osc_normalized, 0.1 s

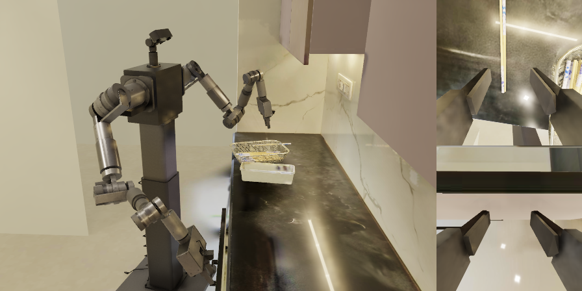R 566 -708 154, 49 15 -86, 29 -96 0, 43. L 487 414 341, 19 9 -98, 48 -88 1, 42. Camera 944 -1678 989, -32 88 -34, 94 34 0

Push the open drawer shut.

[0.035, 0.011, 0.001, 0.000, 0.000, 0.000, -0.06, 0.000, 0.000, 0.000, 0.000, 0.000, 0.000, -0.07]
